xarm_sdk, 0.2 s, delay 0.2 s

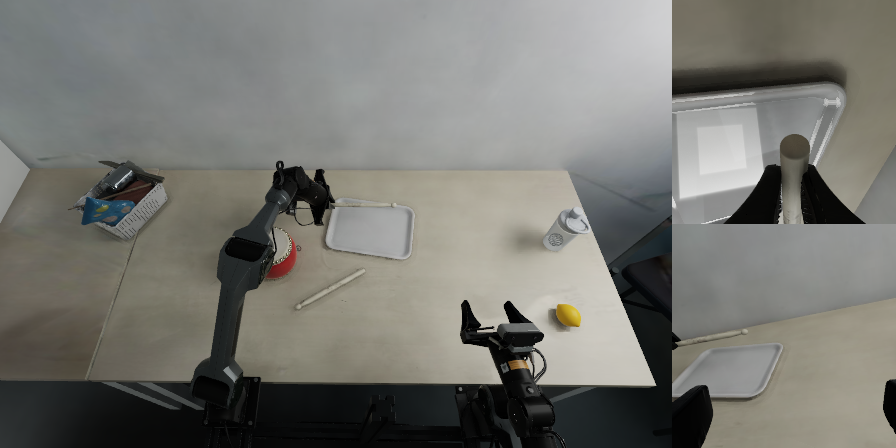R 179 -279 203, 98 13 -16, 10 -97 -20, 100. L 534 89 92, 29 -43 -85, 95 2 31, 13. Camera -144 35 1022, 55 3 -84, 4 -100 -1
right.set_servo_cartesian([179.4, -278.9, 203.1, -129.0, -75.0, -44.1])
right.set_gripper_position(850)
left.set_servo_cartesian([533.5, 89.0, 92.1, 160.2, 24.7, 82.8])
left.set_gripper_position(107)

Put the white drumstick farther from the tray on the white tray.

left.set_servo_cartesian([532.3, 54.1, 32.7, 164.0, 23.7, 84.7])
left.set_gripper_position(0)
